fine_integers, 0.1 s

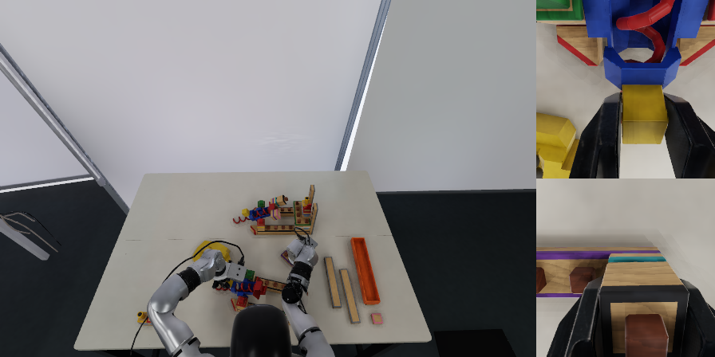R 374 -143 33, 14 -14 -98, -74 -67 -1, 31. L 292 116 80, -6 -20 -98, -96 26 0, 23. Camera -64 -9 1015, 67 -3 -74, -4 -100 0
37413,-14281,3322,27961,-12401,2788,3114,29211,11645,7957,17983,-23561,1886,2292

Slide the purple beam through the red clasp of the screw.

37263,-14263,4068,27904,-12486,2617,1846,29211,11645,7957,17983,-23561,1886,885
